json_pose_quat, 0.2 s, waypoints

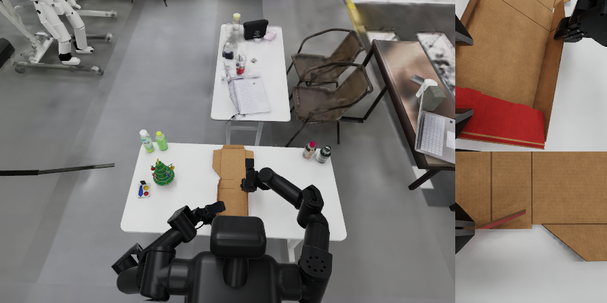R 512 -82 49, 17 0 -99, 1 -100 0, 3. L 356 62 71, 33 -55 -76, -92 -35 -14, 70. Camera -103 28 1376, 55 1 -84, 3 -100 1
{"right": {"position": [0.512, -0.082, 0.049], "rotation": [0.002, 0.996, 0.004, 0.086], "gripper": 0.003}, "left": {"position": [0.356, 0.062, 0.071], "rotation": [0.136, 0.760, -0.552, 0.316], "gripper": 0.070}}

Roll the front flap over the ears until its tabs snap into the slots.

{"right": {"rotation": [0.001, 0.996, 0.005, 0.085], "gripper": 0.000}, "left": {"position": [0.348, 0.060, 0.072], "rotation": [0.129, 0.740, -0.593, 0.290], "gripper": 0.052}}
